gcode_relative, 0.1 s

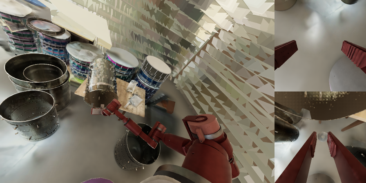R 619 -358 83, 47 -26 -85, -47 -88 0, 22. L 375 380 -107, 35 -3 -94, -1 -100 3, 92. Base. Head -48 55. Camera 280 -36 854, 32 -70 -63, -61 -67 43

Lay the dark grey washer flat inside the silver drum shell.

T1 G91 G1 X2.8 Y-1.2 Z0.3 A0.0 B0.0 C0.0 S19.7
